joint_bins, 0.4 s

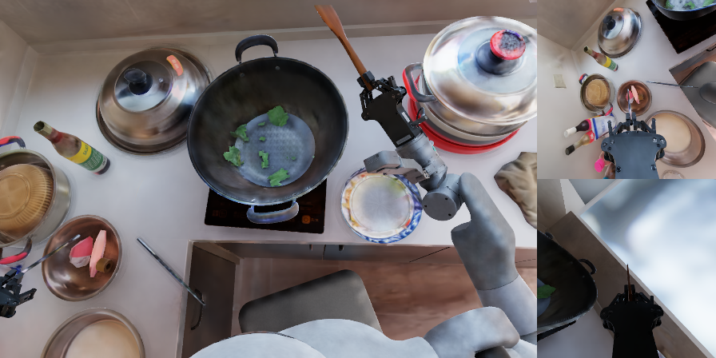R joints -22 33 13 -122 -15 -11 0, 465 -276 288, 91 27 32, -9 -63 77, 7. L joints -70 113 43 -121 -39 52 -67, 321 413 309, 55 -8 -83, -64 -68 -36, 6. Camera 138 -55 873, 33 1 -94, -31 -94 -12

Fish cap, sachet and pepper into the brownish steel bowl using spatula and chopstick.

55 96 172 130 50 66 92 0 128 128 128 128 128 128 128 0
